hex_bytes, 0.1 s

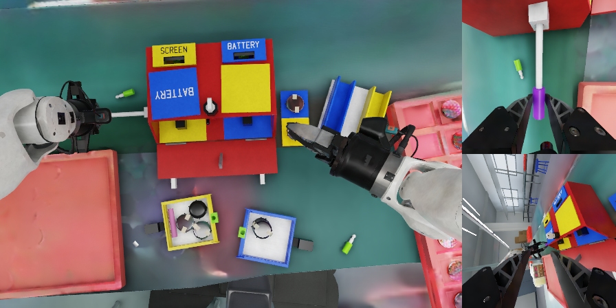R 76 623 95, -83 26 49, 23 96 -13, 38. L -356 803 166, 2 98 21, 5 21 -98, 20. Camera 868, -5 99 9, 100 5 0

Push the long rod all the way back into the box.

80080080080080080089382A7FF7FD800800800EF0
